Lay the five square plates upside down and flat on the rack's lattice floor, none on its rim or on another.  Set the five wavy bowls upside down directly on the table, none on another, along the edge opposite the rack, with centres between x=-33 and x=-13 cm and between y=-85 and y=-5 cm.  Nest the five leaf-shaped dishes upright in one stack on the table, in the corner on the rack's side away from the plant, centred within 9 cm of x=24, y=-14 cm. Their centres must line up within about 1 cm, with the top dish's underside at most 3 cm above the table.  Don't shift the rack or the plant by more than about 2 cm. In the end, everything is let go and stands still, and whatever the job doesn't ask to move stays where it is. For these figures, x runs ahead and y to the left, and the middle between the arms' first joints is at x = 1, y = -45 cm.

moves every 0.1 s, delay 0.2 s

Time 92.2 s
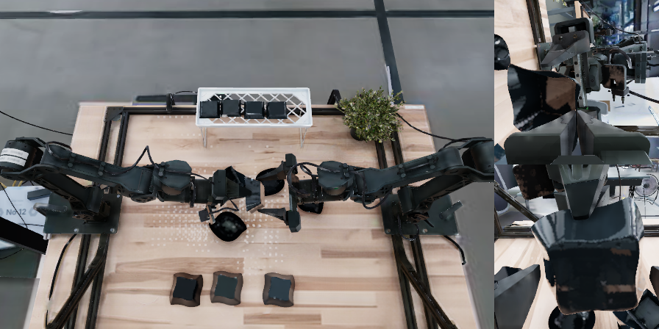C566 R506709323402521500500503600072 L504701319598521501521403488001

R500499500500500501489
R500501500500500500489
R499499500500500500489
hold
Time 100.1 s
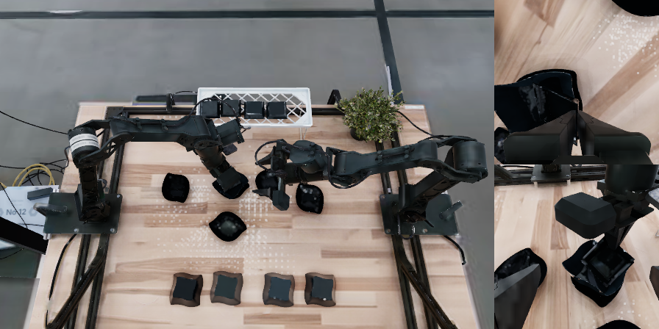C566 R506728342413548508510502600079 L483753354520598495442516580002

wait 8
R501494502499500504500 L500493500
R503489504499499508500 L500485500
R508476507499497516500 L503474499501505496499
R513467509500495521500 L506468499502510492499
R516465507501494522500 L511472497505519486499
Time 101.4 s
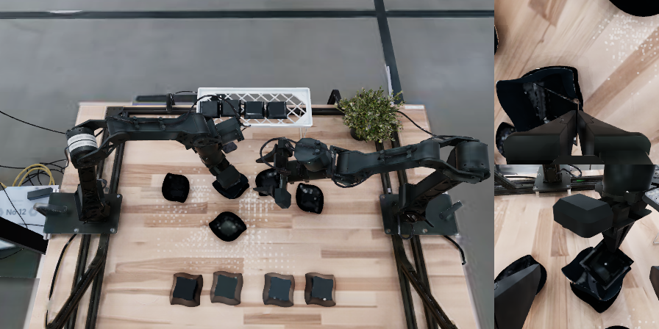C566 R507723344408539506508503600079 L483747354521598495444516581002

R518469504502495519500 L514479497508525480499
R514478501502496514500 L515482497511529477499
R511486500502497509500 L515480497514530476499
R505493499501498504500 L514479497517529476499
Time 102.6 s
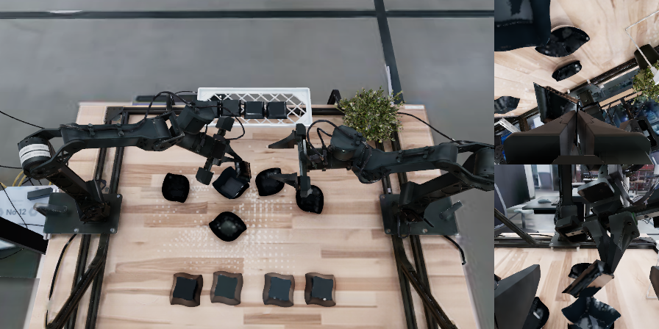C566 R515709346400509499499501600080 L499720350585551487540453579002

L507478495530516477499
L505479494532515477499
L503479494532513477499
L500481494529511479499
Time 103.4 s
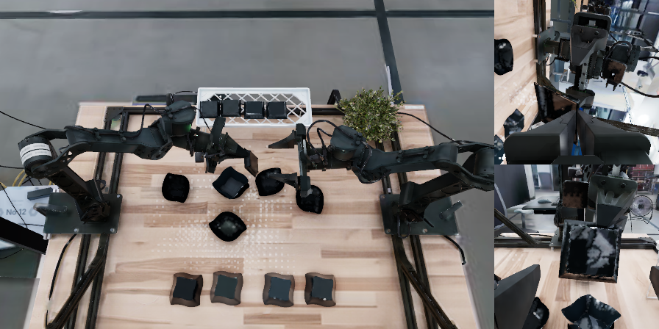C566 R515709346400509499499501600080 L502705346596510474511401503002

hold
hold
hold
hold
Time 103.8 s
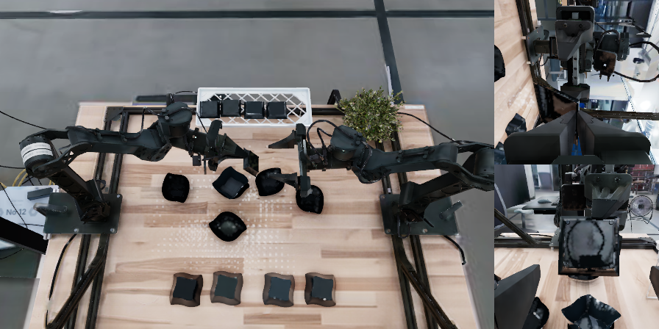C566 R515709346400509499499501600080 L502704345596508473508400499002

R493499499
R486500499499500499500
R476500499
R471502499498500498500
R476501499
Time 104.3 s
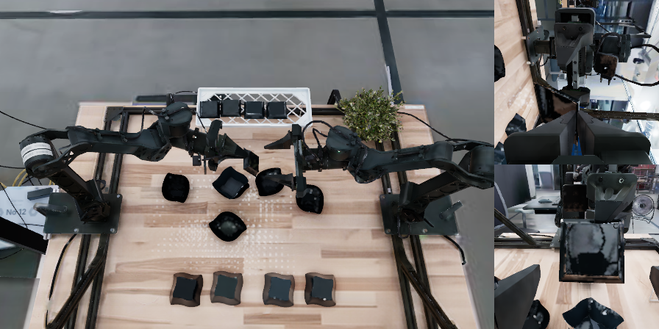C566 R509709346401510498498502600080 L502704345596508473508400499002

R482501499
R491501501500500500469
R497500501500500501469
R500500500500500500480
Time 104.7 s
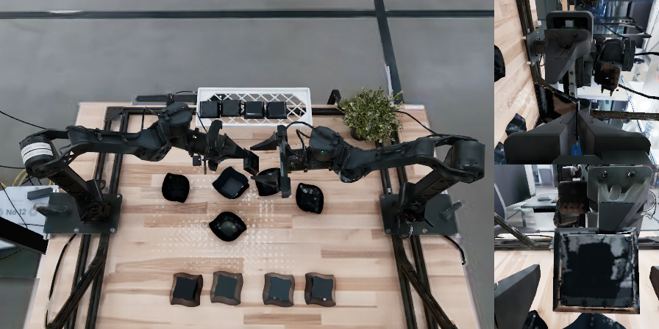C566 R502710345401511498498503600069 L502705345596508473508400499002

R500500500500500500489
R500499500500500500489
R500500500500500500489
hold
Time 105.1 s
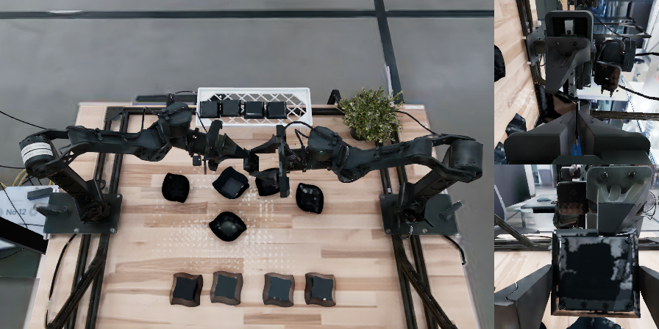C566 R502710345401511498498503600060 L502705345596508473508400499002

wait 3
L500499501500500500525
L500500501500500500525
L500500500500500500519
hold
hold
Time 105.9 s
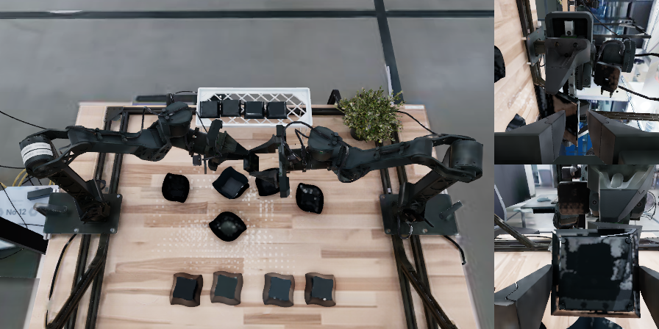C566 R502710345401511498498503600060 L502704346596508474508400499025

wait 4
R508499501 L493499503
R516498502 L486499505
R517503512503503494490 L484502507500500502500
R515506522505505489490 L486504508500499504500
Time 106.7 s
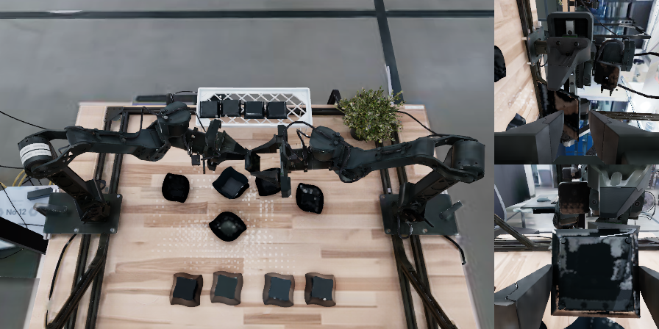C566 R505710346401511498499504600060 L500704346596508474508400500025

R515509537507506481490 L503512508500497510500
R515510547508507476490 L519519507500495515500
R521508548507506474490 L532531502503494524500
R526507545505504473490 L537541500505493530500
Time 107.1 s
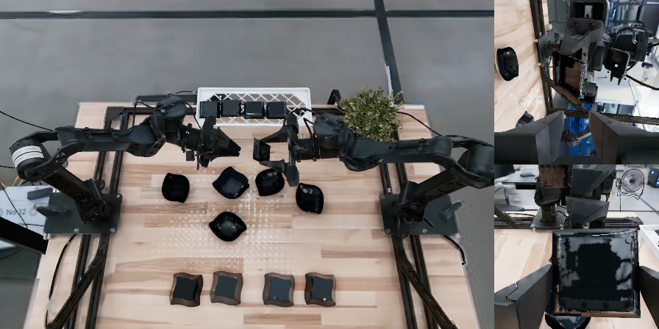C566 R511713359406534508506495600060 L500709349595520477521402500025

R531506545502503472490 L531547493510495535500
R533505545500502472490 L522548488513498536500
R533505547497500472490 L509544484516502537500
R534506549494498472490 L499540483518505536500
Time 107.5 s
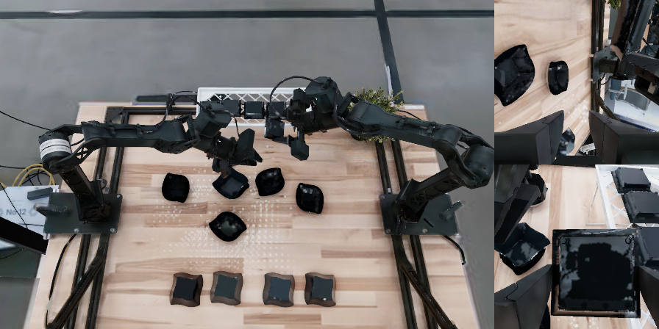C566 R523716377427566514508489599060 L511727347577563488563422491025

R532506542492497477490 L489531483520508535500
R530505533491497482490 L483525484521510534500
R520511520494498489490 L478516486522513532500
R512516511496499494490 L475510488522515532500
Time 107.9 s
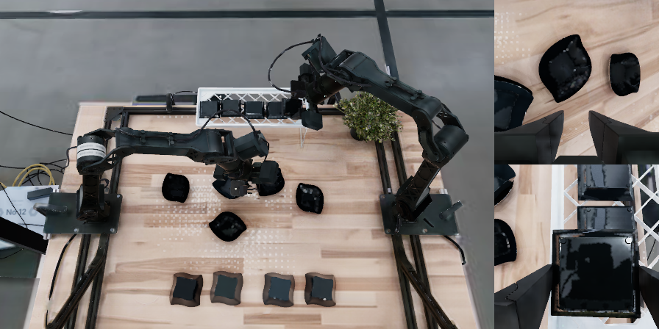C566 R536719394452588503502497600060 L507741340536593503588467467025

R504518505 L477502491520515528500
R502517502 L479498494518514524500
R501510500500500500514 L485496496513511517500
R500503500500500500511 L490496497509508511500
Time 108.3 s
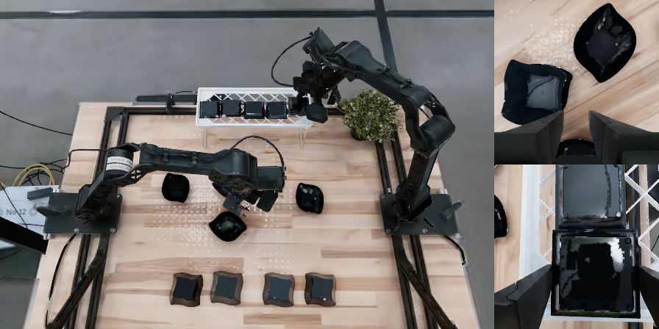C566 R540726397457590500501501600060 L498742336501597526583513446025

R500499501500500500508 L496498499504503505500
hold
R501493500
R503486501
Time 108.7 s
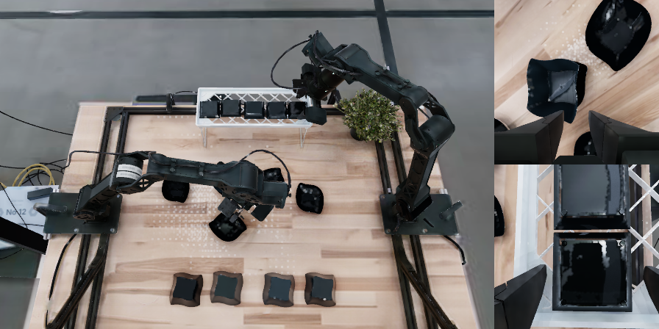C566 R539727397457590500501501600070 L495741336494594533577526442025

R503477499501499501500
R502471496501498502500
R490480489501494504510
R480491483502490506510
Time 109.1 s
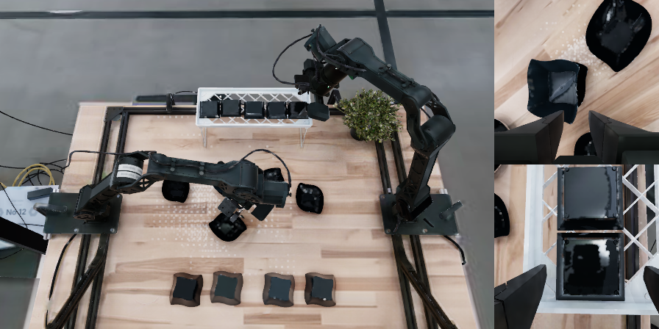C566 R540719396456590500500500600070 L495741336494594533577526442025

R466504472503485509506
R458510465504482511500
R452514459504479513500
R451514457504477514500
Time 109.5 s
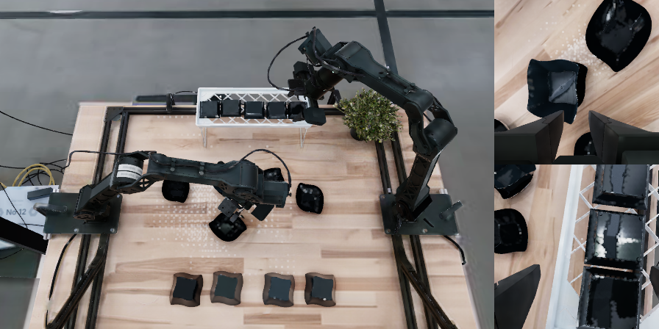C566 R528719386447584494482496598079 L495741336494594533577526442025

R453513457504478514500
R456513458503479514500
R464510463502482512500
R471508468502485510500
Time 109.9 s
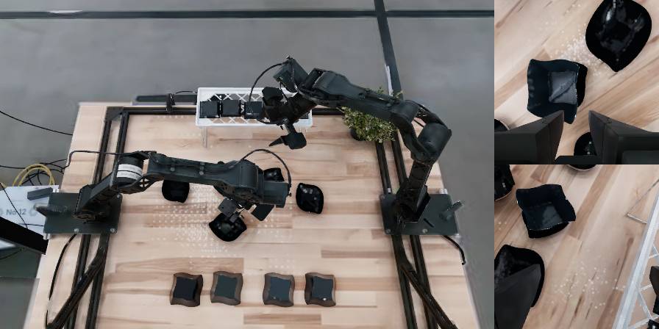C566 R508724369435573480455485588079 L495741336494594533577526442025

R481506478501490506500
R488504485501493504500
R495501494500497502500
R498501498
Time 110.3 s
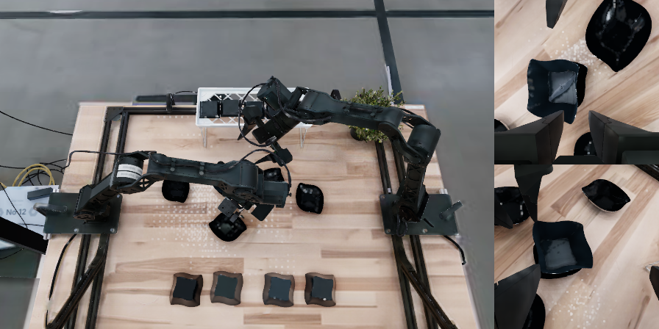C566 R500726359432567470444478580079 L495741336494594533577526442025

hold
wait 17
L500508502500500501500
L501515504500500502500
L500524508501500503500
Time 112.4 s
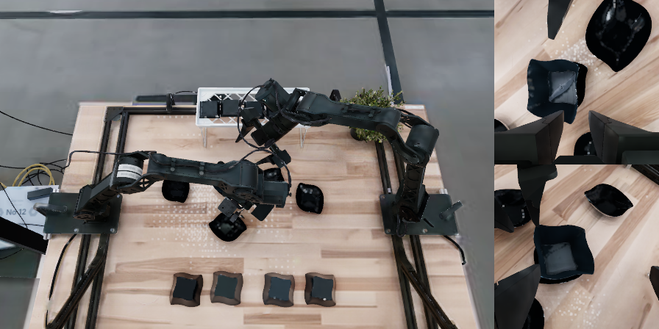C566 R499727359432567470443478579079 L495742336493594533577526442025

L500529511501499503500
L499526509
L499518507
L499509503500501500474
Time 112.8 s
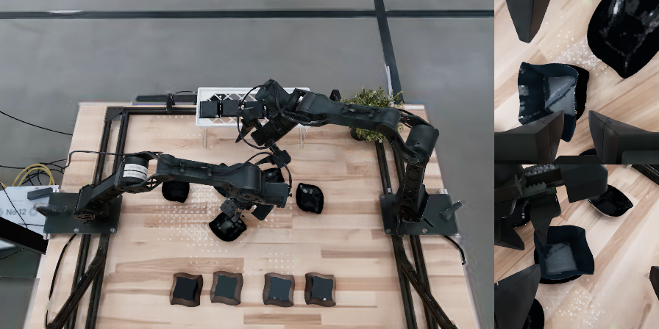C566 R499727359432567470443478579079 L495752340489594534577529443025

L500503502500501500474
L500500500500500500485
hold
hold
